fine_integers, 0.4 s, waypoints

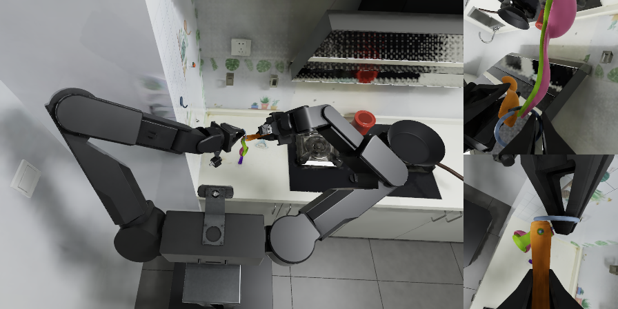R 332 -123 525, 14 68 -72, 85 29 44, 14. L 336 -60 531, 50 -77 -40, 70 63 -34, 6. Camera -185 -45 1271, 51 1 -86, 5 -100 1
33242,-12304,52504,-13954,-23072,-10325,1438,33620,-6040,53054,6295,19905,-8697,554

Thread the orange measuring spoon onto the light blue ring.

33233,-12105,52104,-14218,-23489,-12195,0,33631,-6029,53044,6280,19912,-8658,0
